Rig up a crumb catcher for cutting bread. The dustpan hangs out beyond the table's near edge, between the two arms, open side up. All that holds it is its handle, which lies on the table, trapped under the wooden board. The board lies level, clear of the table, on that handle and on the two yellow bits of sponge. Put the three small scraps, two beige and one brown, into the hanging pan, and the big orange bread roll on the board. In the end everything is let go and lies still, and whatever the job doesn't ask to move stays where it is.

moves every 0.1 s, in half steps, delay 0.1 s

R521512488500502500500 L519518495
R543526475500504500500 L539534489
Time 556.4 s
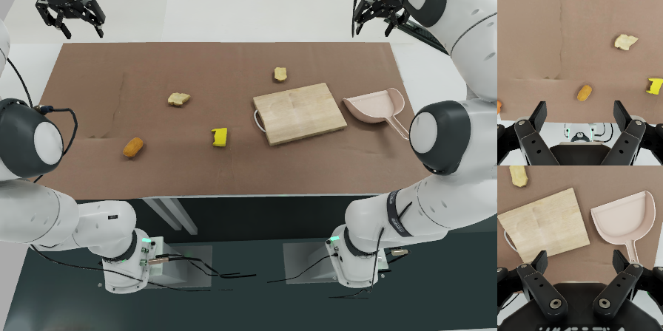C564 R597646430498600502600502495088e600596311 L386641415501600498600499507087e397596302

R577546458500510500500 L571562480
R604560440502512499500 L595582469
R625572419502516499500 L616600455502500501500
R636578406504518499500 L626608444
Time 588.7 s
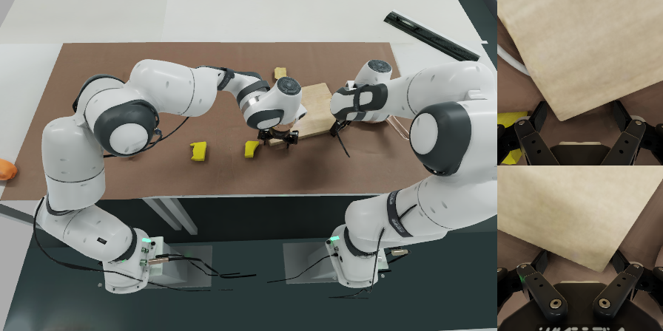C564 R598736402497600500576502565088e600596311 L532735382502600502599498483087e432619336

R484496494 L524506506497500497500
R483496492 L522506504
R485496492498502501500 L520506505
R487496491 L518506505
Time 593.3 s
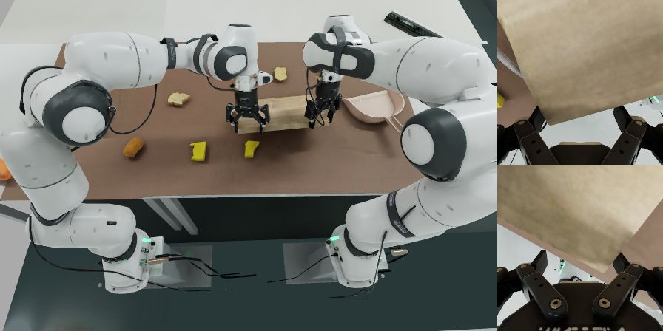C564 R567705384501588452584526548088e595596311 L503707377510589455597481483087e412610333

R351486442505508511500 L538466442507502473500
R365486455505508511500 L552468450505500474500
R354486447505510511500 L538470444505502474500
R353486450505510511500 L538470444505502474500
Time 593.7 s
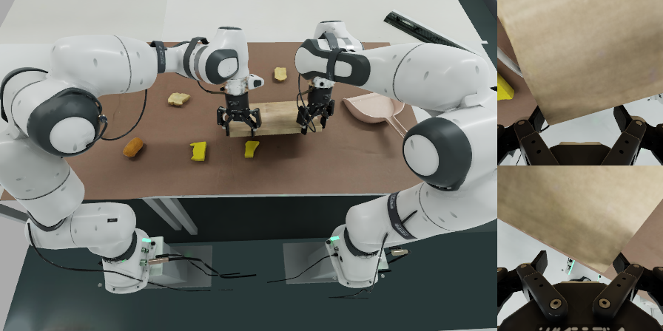C564 R561705378501587451584526547088e594596308 L497706373509589455596480481087e410605326

R352484454508512512500e489496470 L543474453506502476500
R349482457507510510500 L544480463505500480500
R340480449509510510500e490496465 L540476456505500480500
R341480451510510512500 L543478461503500481500
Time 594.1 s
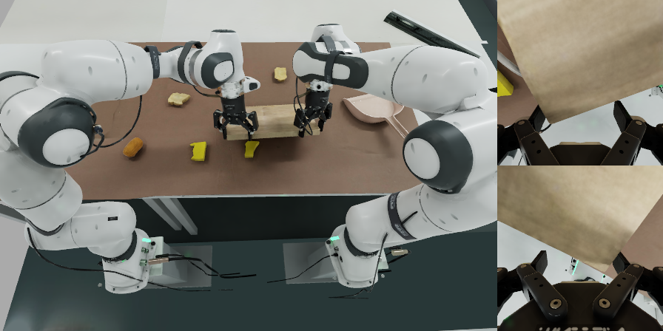C564 R558706375500587450585526545088e594596307 L494706369510589455595478479087e409602320

R358480461508508512500 L557474467504500478500
R357478457508508514500 L553472458506500476500
R355480458508510514500 L549472451503502474500
R364480466508510514500 L555472453503500474500
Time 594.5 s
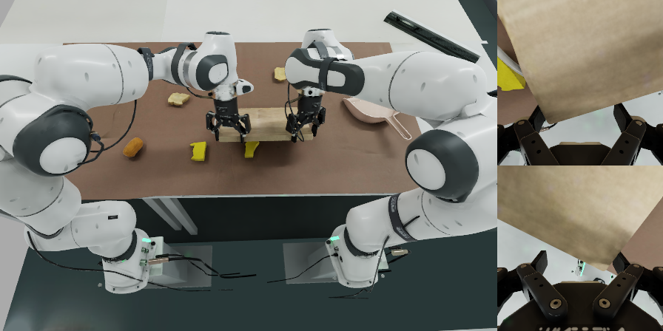C564 R551705370500587451587525544088e593595304 L487706367508589455595480477087e409601315

R351480459508510514500 L541472445504502476500
R341478453508512514500 L528474436504504476500
R352478462508510514500 L538474444504502476500
R358480467510510514500 L542476449504500476500
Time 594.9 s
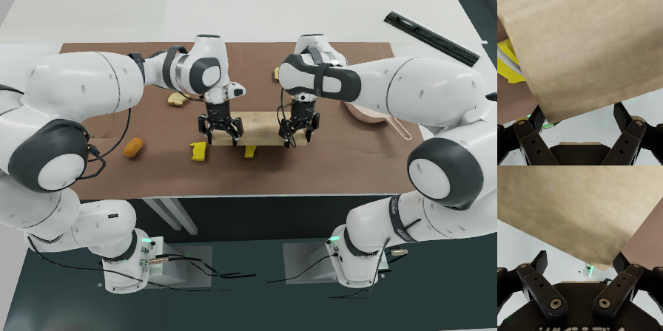C564 R545705364499587450587525542088e593595301 L480706363507589454594479475087e410599307

R352480462510512514500 L534476445504502478500
R363480470508510514500 L547476452504502476500
R352480462508512514500 L532476445502502477500
R365480469509510516500 L542476451502502477500
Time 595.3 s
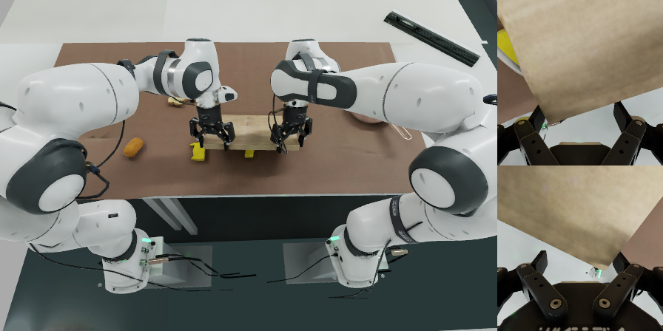C564 R538705359499587451588524540088e592595299 L474705360507589455594479473087e411597298

R355480464511512516500 L532476445502502479500
R349478459511514516500 L527478441502502479500
R362478466510512514500 L541478447504502478500
R364478467510512514500 L539478447504502478500
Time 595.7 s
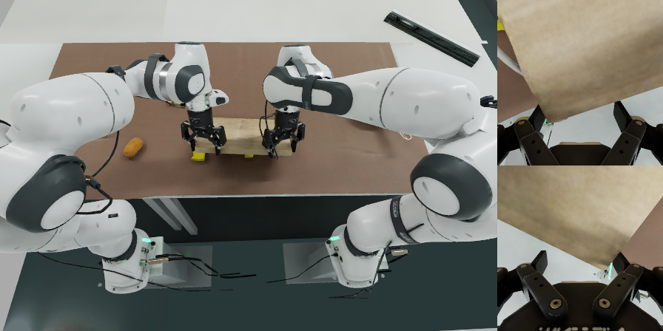C564 R531705354498587451589524539088e592595297 L466705356506589454593479471087e412597291

R365478469510512514500 L541478447504502478500
R370478474509512516500 L546478448502502477500
R373478475511512516500 L546478450502502479500
R368484475515512517500 L546488458507500481500
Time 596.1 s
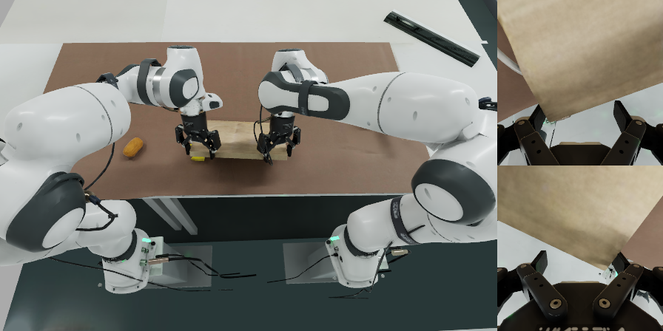C564 R527706350498587450590524537088e591595296 L463705352506589454592478469087e413597284

R384492480519510515500 L560494460511500480500
R397504481525510516500 L574508459519500480500
R405516481530508517500 L581518456525500478500
R407524480534508517500 L585528455529500479500
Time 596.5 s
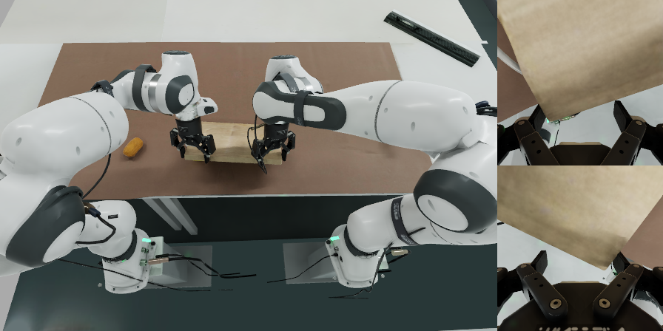C564 R523708347498589455590522538088e591595293 L459708350504590457593480468087e413598279

R408528482536508519500 L583532456533502478500
R408528484536508519500 L582530460535502478500
R409524488536506519500 L582528467535502478500
R409518492537506521500 L578522474535502478500
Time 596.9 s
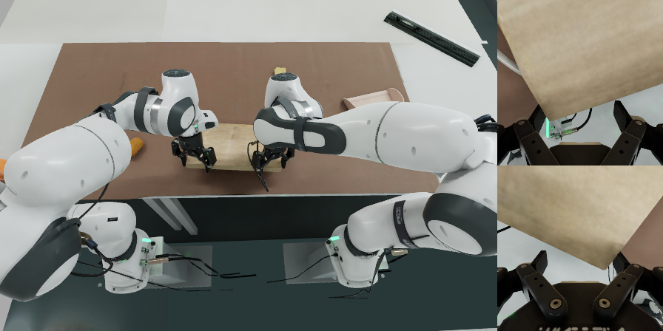C564 R524716344498594467590516540088e592595286 L459716345504595468592484465087e413600269

R408510497537504521500 L577516478536502480500
R408504499537504521500 L574510483536502480500
R409496503535504519500 L573504488534504480500
R407488501531502520500 L572498490529504479500
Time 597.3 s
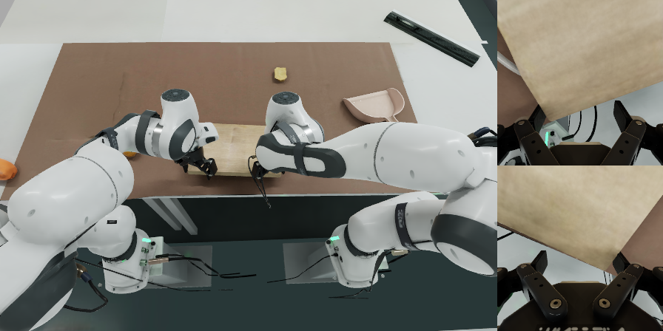C564 R524724343497598480590511542088e593596280 L460723343504598480592489463087e413603260

R407482501526502520500 L571494493526504480500
R407480501526502520500 L569492495524504481500
R404480500524502520500 L568492498524504481500
R404480500524500520500 L568492500524504481500
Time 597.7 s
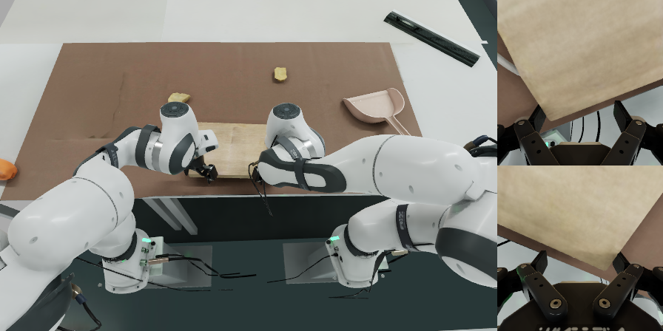C564 R524727343497599489590507542088e594597277 L460726342505599489592492461087e412606254

R404480500524500520500 L566492500524504481500
R406476499520498519500 L566486500520504482500
R406470499516498520500 L567480502516504483500e497522461
R406466499512498520500 L567474502514504482500e499520465
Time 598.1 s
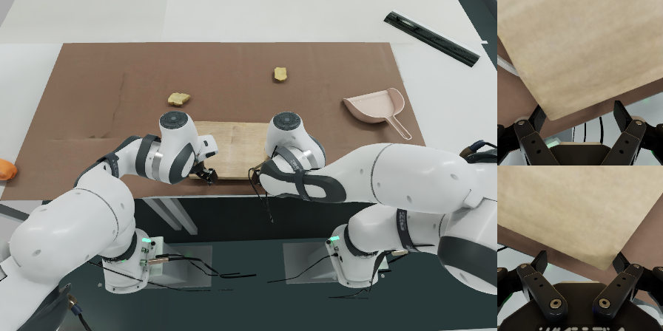C564 R524729343497600495590505543088e594597275 L460729342505600495592493460087e411607251

R406462497510498520500 L566472504512502482500
R406462497510498520500 L566470504512504482500
R406462497510498520500 L564470505512504482500
R406462497509498518500 L564470505512504482500
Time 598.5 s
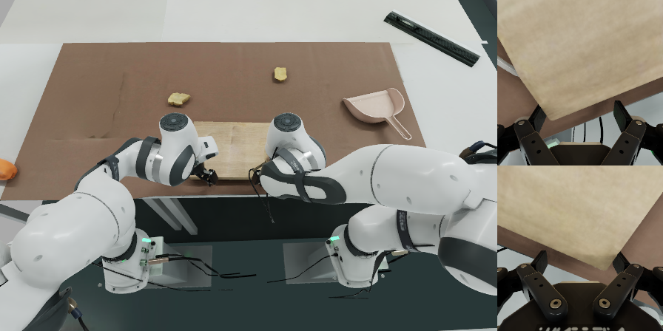C564 R524730343497600496590504543088e594597275 L460729341505600496592494460087e411608250

R406462497509498518500 L564470507512504482500
R406462497509498518500 L564470507512504482500
R406462497509498518500 L564470505512504482500
R406462497509498518500 L564470505512504482500
R406462497509498518500 L564470505512504482500
R422468497507498517500 L555476505509504487500
R441476498506500513500 L547480505507502490500
R470486498504500507500 L533488507505502495500
R499496498501500502500 L519496509501500498500
R518498499 L501496510
R535500499 L485496513499498498500
R541500497 L475496513
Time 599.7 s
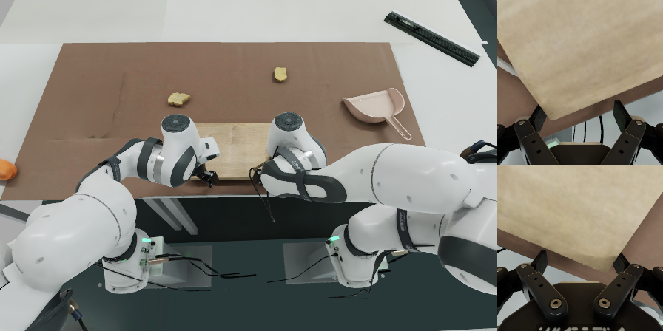C564 R525730344497600496591505542088e594597275 L461729341504600495591494459087e411608250

R542498494 L464498514
R531468493504500499500 L467472515
R523440492 L466446514e506540440
R529416506 L475424530502492501500e515540444
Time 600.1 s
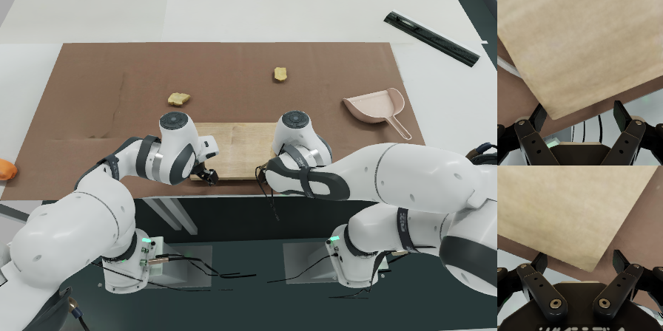C564 R530730345497600495591505542088e595597273 L461728341506600494591492460087e411608250

R538402523502500499500 L482412549507488504500
R573410561501500498500 L504424596510480507500
R604426591500502494500 L521444633508470508500
R634452616499504490500 L532478659503462510500
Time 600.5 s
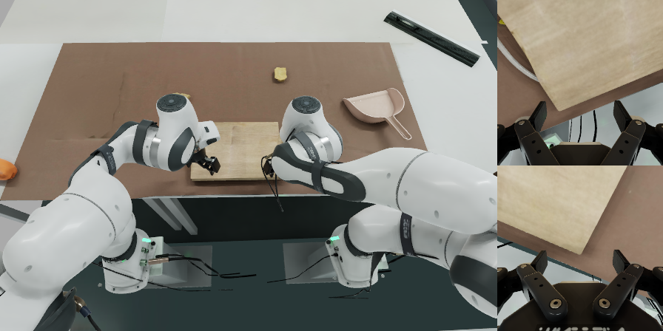C564 R535718349495600494591507541088e599600266 L464715349507600497593492463087e414609250

R649472622495506489500 L546506672498458509500
R654482619493506490500 L558524679495456505500
R652490613490506488500 L569530678492458502500
R653494609489506489500 L564532654492464500500
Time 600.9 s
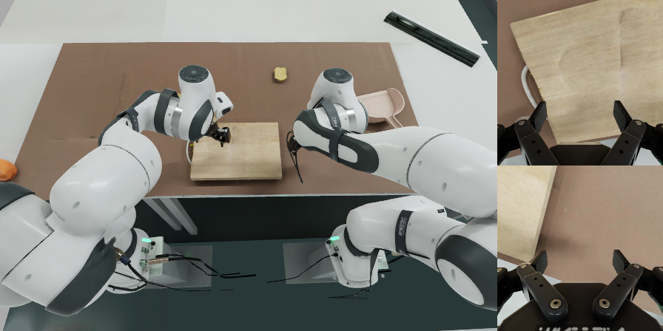C564 R556712367497600495592505538088e597599268 L471712374500600503598500482087e425605269

R606500574489504491500 L546522605493474496500e475478677
R610500573489504491500 L535518581495480495500e482494628
R576502547491502490500 L521518554497484497500
R602498554490502488500 L512532544499488502500
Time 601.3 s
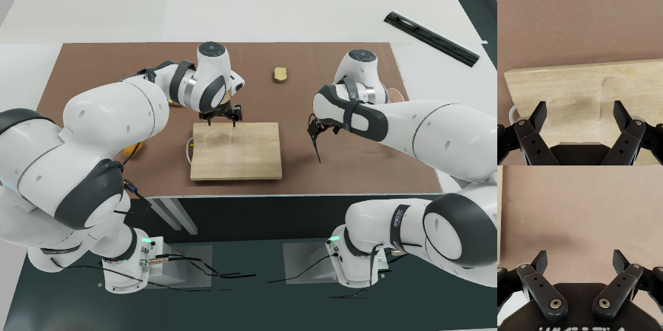C564 R573711379498600492594505535088e595596277 L481713392503600501600497495087e425601296

R630494563490504486500 L502546543500490508500
R660492574488506487500 L492554531499490511500
R677494577487506489500 L482560524499490513500
R685496573487506489500 L475560513498494515500
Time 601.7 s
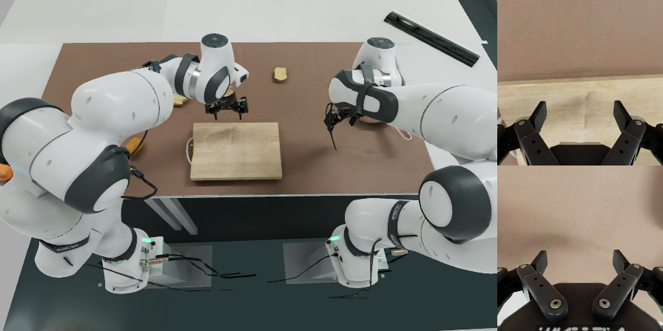C564 R591709388500600490595503532088e596595285 L486713398506600501600494499087e427602301

R687500568485506490500 L471554508497496513500
R687500560484506488500 L472548504497496511500
R687500553486504487500 L470544504496498509500
R672500543487504489500 L469542502496498509500
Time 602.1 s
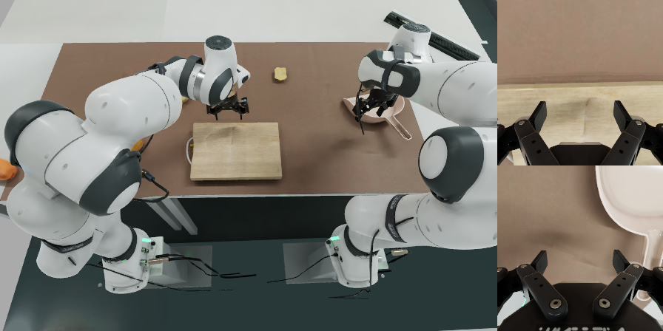C564 R617708397501599487596503528088e599595297 L486714399504600502600496500087e430604301

R657500533489502489500 L471542502496498509500
R625500523489502489500 L471540502498498509500
R599500514489500489500 L480532502498498509500
R571502507489500491500 L487522499500500506500
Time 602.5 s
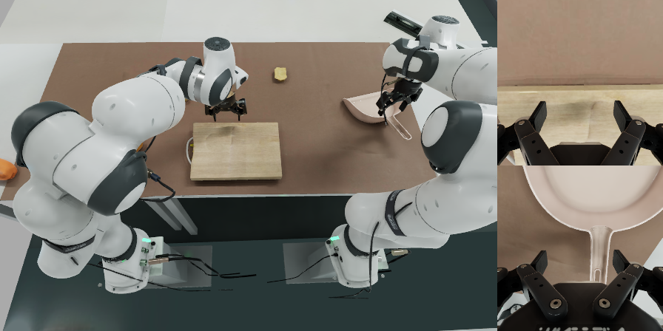C564 R637707402502599485597502526088e604595306 L483718399503600500600497501087e433605301

R555502503491498490500 L493512498
R541502499491498490500
R534502497493498490500 L501496498
R530502496493498490500 L504492499
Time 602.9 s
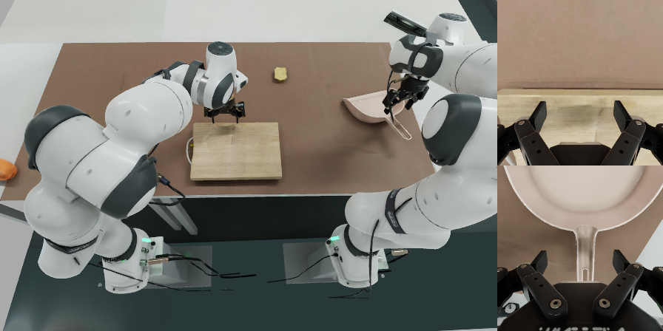C564 R642707404502599484597502525088e605596309 L482721399499600500600501501087e436607301

R527504494493498491500 L504492499
R527504494493498491500 L504492499
R527504494493498491500 L504492499
R522504496493500491500 L504492499
R514504498495500495500 L503492497
